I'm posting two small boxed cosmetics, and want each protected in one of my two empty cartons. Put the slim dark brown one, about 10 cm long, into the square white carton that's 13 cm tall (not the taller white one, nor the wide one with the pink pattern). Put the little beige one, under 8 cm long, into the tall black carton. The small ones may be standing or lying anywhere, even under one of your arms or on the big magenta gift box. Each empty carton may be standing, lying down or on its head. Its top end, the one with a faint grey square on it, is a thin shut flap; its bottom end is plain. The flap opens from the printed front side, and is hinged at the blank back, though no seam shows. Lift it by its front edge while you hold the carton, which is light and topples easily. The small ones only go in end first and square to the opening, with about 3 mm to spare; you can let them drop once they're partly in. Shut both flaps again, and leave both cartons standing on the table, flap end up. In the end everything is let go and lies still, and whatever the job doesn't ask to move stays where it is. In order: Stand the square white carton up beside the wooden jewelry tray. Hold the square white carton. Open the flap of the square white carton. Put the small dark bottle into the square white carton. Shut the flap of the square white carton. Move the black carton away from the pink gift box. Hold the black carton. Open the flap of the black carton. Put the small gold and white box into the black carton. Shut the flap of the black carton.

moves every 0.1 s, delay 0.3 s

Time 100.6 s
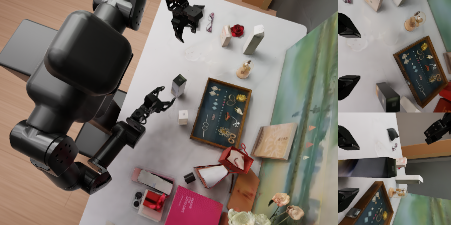C575 R505769352570528566567505426072e421719250 L526737408532589468427502432069e491604432

done
